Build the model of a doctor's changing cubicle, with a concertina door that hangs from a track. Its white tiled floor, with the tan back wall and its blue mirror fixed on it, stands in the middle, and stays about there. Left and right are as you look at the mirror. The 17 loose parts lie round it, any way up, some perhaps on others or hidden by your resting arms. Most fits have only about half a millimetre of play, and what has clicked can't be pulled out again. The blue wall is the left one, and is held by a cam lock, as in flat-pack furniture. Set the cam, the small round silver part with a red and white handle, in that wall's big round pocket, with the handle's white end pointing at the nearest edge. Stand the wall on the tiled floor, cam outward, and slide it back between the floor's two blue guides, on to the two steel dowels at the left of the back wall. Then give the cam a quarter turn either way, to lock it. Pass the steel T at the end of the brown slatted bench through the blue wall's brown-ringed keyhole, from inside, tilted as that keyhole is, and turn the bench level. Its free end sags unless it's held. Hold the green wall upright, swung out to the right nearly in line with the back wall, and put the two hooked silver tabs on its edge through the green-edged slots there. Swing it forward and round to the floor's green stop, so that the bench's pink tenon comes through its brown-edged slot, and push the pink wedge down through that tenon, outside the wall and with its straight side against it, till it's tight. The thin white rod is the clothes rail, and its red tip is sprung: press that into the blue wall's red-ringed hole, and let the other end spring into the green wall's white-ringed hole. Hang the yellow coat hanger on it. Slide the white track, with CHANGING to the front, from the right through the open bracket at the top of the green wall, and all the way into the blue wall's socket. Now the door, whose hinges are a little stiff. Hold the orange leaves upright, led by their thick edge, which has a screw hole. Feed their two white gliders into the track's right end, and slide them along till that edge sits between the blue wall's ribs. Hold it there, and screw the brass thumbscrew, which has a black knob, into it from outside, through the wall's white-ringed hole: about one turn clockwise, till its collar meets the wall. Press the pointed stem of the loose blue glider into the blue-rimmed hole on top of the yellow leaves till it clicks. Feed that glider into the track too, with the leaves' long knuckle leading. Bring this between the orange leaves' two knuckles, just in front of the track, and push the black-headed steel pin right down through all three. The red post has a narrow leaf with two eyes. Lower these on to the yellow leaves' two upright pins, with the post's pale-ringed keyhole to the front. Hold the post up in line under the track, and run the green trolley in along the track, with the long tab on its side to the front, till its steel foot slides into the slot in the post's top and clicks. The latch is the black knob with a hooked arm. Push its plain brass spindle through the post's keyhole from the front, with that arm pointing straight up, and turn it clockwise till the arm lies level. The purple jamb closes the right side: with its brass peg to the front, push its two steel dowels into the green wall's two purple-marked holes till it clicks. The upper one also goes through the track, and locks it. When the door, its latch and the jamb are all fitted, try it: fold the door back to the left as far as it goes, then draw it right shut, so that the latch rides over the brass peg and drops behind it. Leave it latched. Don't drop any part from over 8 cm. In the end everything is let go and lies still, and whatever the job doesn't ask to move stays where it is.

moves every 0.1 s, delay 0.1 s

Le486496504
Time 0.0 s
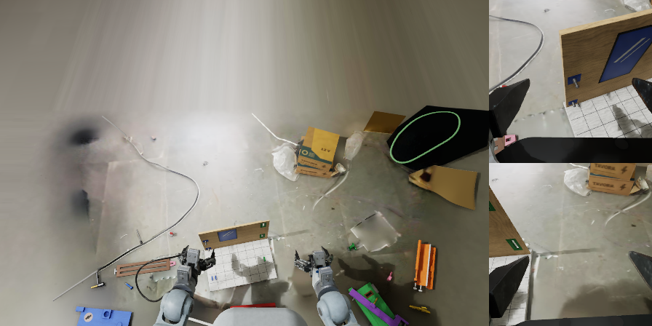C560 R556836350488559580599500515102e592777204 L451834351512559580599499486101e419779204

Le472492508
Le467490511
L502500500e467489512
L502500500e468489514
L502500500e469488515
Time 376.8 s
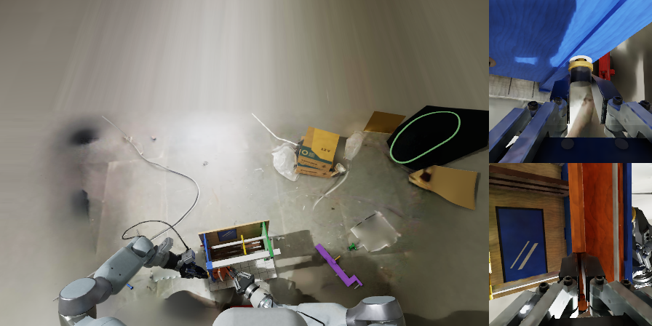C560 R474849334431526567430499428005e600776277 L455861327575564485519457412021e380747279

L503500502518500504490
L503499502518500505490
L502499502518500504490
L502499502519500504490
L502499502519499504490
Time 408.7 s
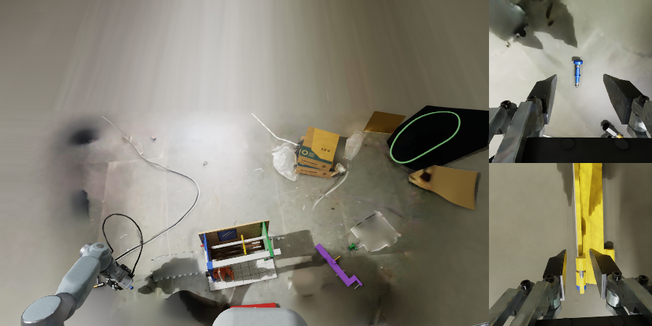C560 R699880272529593523484528406026e640726258 L369875322506599490449495414049e370735267

R505513503e492519516
R505510502e492516514
R505508501
R505507502
R504507500
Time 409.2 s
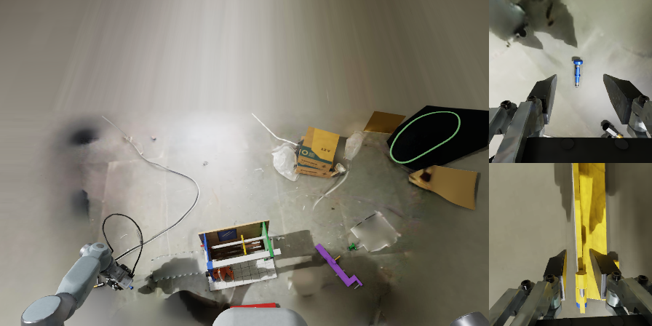C560 R700885273529593523484528405026e637734262 L369875322506599490449495414049e370735267

R503504501
R502504502
R502506502
R501505501
R501502500499500500474
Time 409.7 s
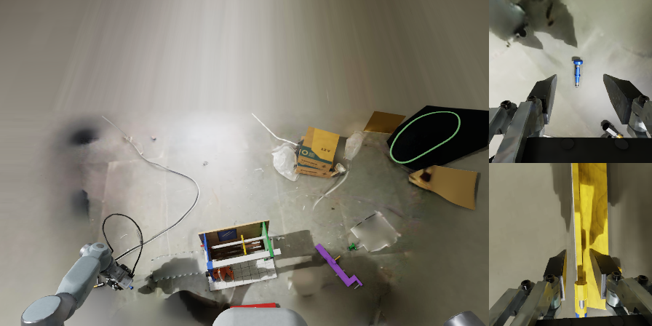C560 R701888274529593523484528405026e636737263 L369875322506599490449495414049e370735267

R500500500500500500474
R500500501500500500484
hold
hold
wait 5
L500512499500502501484
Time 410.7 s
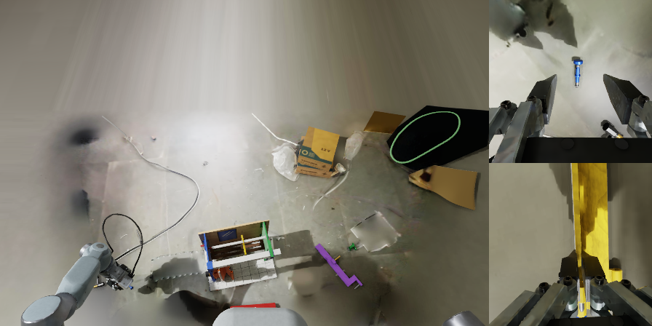C560 R702888274529593522484527405005e636738263 L369875322506599490449495414049e371736268

L501523498500504502484
L502519496499503501488
L500516496499502501500
L497516498
L501517496500502500500
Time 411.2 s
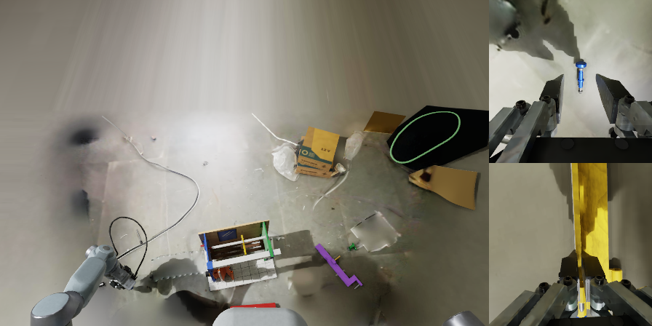C560 R702888274529593522484527405005e636738263 L369883322503600491445494417034e373740270

L500514496
L498512495
L499510496
L500509497
L500506498
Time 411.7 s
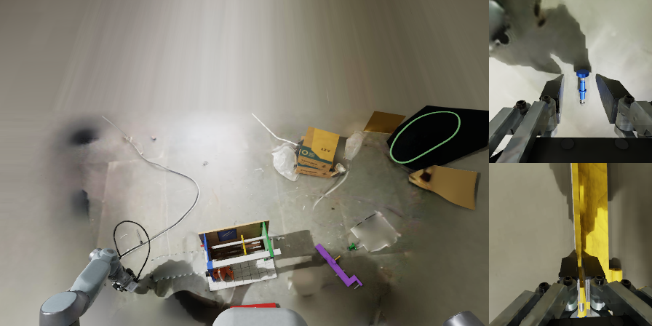C560 R702888274529593522484527405005e636738263 L369889321503600491444494417034e375744271

L500505498
L499505497
L500506497
L500506497
L500505497499500500466
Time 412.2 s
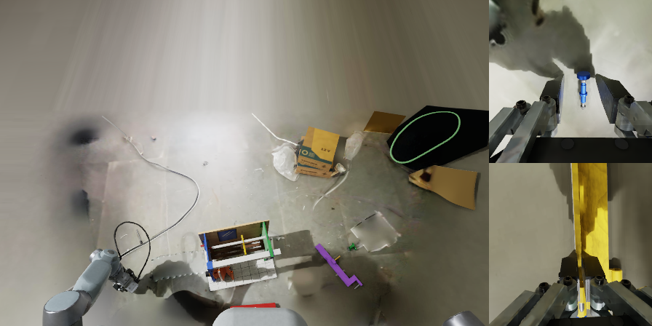C560 R702888274529593522484527405005e636738263 L369890321504600491444495417033e376745272

L500504496499500501466e501499504
L498503493498500501478
L500500500500500500487
L500500500500500500487
L500500499500500500487
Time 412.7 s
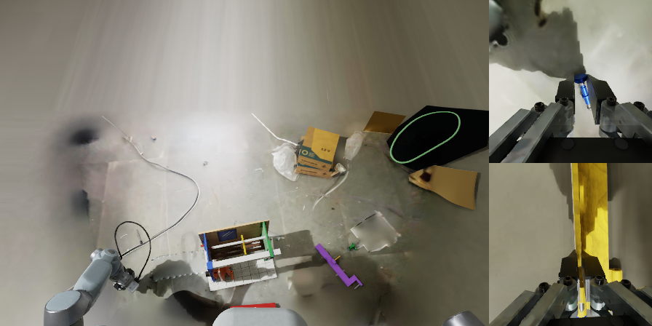C560 R702888274529593522484527405005e636736263 L370890321504600491444495417013e376745272

hold
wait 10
R500486500 L500486500
R500472500 L500472500
R489474502501503504496 L515472503500498496490
R473485505502505508496 L532479503500496491490
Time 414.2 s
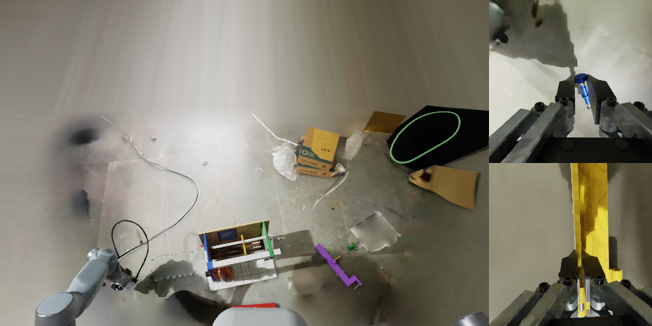C560 R701880274529593522483527405005e639729261 L370883320505599490446495416013e373741270

R468492508502505509496 L534486501500497491490
R471493507502504508496 L530487500500496492490
R471494507502504508496e503485497 L534488499499495490490
R468495507502505509496e502487497 L537489498499495489490
R478496504501503506496 L525493498499497493490
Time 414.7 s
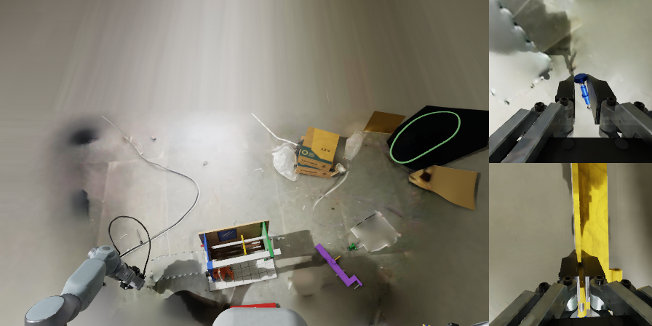C560 R685877279516596524472527408005e641719257 L388876320523597490453502412013e371737267

R480495502501503506496 L525492497499497494490
R476495503501503507496 L532490498499496491490
R471494505501503508496 L537489498499495490490
R479496505501502505496 L525492498499497493490
R480495505501502505496 L525492498499497493490
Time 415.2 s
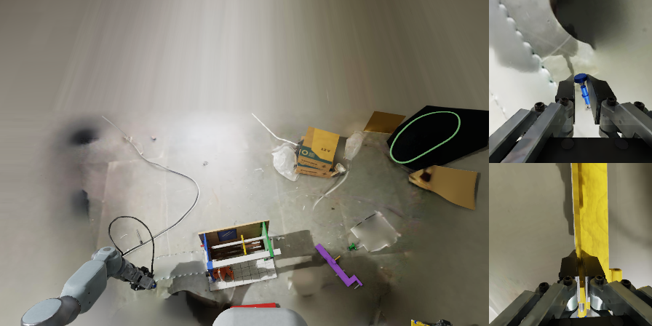C560 R675875281507597525466526410005e642715253 L402872318536593490460506409013e370736265

R476494505501502506496 L531489498499495491490
R473494507502502507496 L536488497499495490490
R479496505501501505496 L525492497499497493490
R480495504501501505496 L525492498499497493490
R477494505501502506496 L531489498499495492490
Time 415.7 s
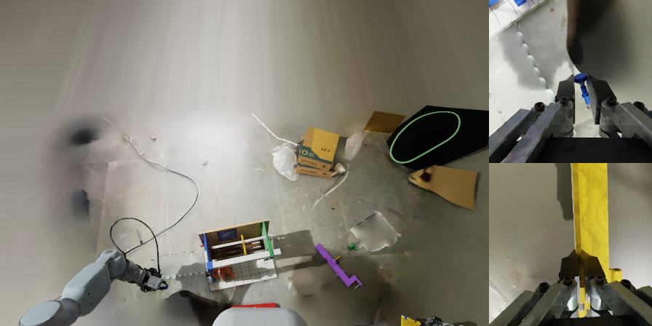C560 R664873284499596526462524411005e643712250 L416867317549587492469509405013e369735264

R472494505501502507496 L537488497499495490490
R479496505501501505496 L526492498499497493490
R480495505501501505496 L525492498499497493490
R477494505501501506496 L532489499499496491490
R472494506501501507496 L537487497499495490490
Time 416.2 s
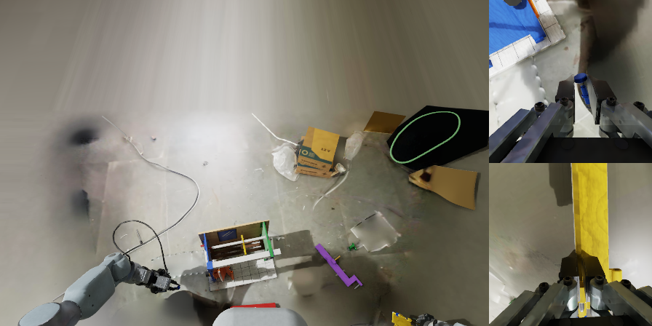C560 R653870287490596528458521412005e643711246 L430862315562578494478510403013e369735263

R480496504501501505496 L526491498499497493490
R480495504501501505496 L526491497499497493490
R476494504500501505496 L531489498499495491490
R471494506501500506496 L537488496498495489490
R479496506501500505496 L527492497499497492490
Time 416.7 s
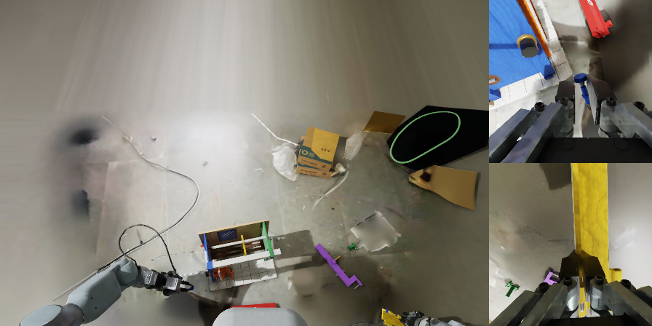C560 R641868290481594529456518412005e643710244 L446856314573568497487510401013e369737262

R480496504500501505496 L527492498499497493490
R476495505500501506496 L531489498498496491490
R470494506501500507496 L537487497498495490490
R479496504501500505496 L527491498499497493490
R479496503501501505496 L526491497498497493490
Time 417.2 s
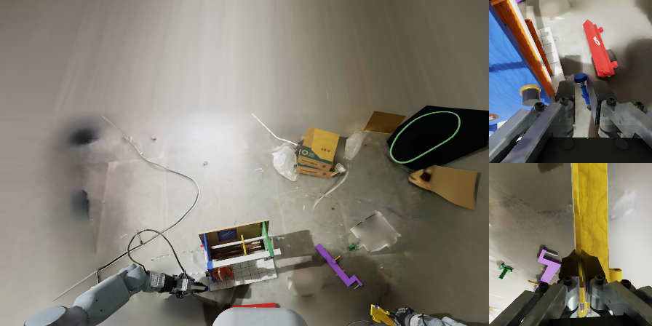C560 R630866292473591530455515412005e643709244 L460851312582557500495508400013e370740262

R475495504500501506496 L531489499497495491490
R469495506500500507496 L538487498497495490490
R479496505501500505496 L525491498499498493490
R476496505501500505496 L524491499499498493490
R469496505500501507496 L529490501497495491490
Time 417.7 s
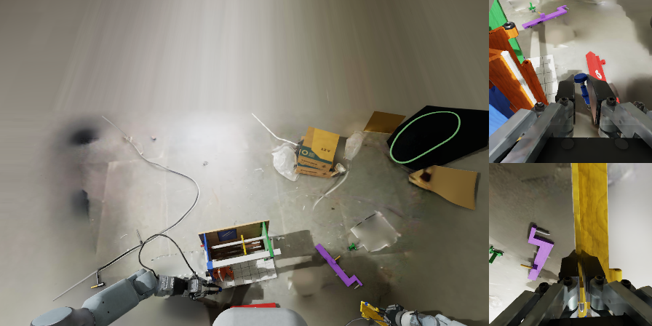C560 R619864295465588531453512412005e643710246 L473847312589546504503504400013e372744262

R469496505500501507496 L530490500497496492490e506515496
R469496505500500507496 L528490499498497493490e506514495
R466496505500500508496 L529488503498496492490
R468496504500500507496 L526490502498497493490
R469496503500501507496 L526490502498497493490
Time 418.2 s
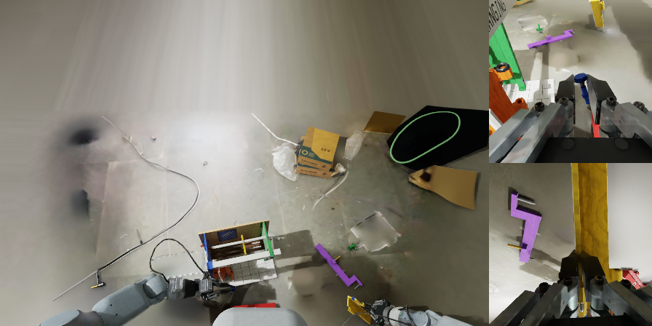C560 R603862299454583532452507413005e643712249 L487842312594534508509498400013e375750261

R466496504500501508496 L527489504498496492490
R469497503500500507496 L525490502498497493490
R470497503500500507496 L526489503498497493490
R467496504500501508496 L530487506497497491490
R469497503500501507496 L529488505497497492490e512519497
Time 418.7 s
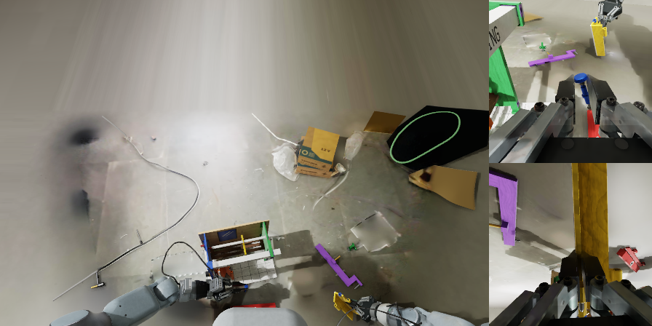C560 R588860303444576533450501413005e642714255 L501836313597522512514491401013e379756262

R471497503499501507496 L527489506498497493490e513520495
R469496504499501507496 L529488508497497492490
R468496505500500507496 L532486508497497491490
R466496504500500508496 L531488508497497492490
R465496505500500508496e496514507 L531488509497497492490
